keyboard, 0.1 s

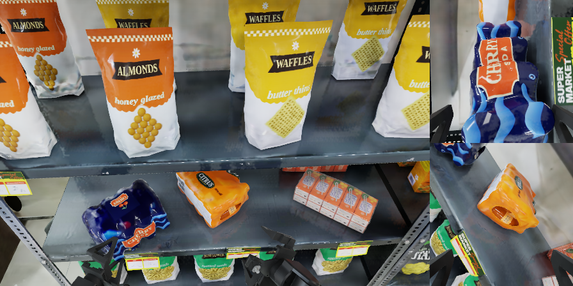R 90 741 406, -50 31 81, 49 -67 56, 99. L -290 808 431, 38 7 92, -4 100 -6, 99. Camera 869, -1 68 73, 100 2 0

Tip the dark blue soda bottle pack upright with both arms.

R> x1 L> d1 w2
